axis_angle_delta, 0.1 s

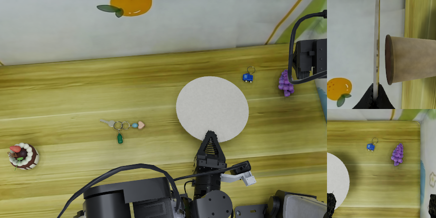R 277 -274 301, 48 0 -88, -1 -100 -1, 94. L 193 -78 112, 98 -21 -6, -5 3 -100, 3. Camera -10 52 834, 36 -3 -93, -8 -100 0

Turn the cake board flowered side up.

left position: 0.5 1.2 3.1; rotation: 0.49 0.05 0.87 0.9; gripper: 0.0
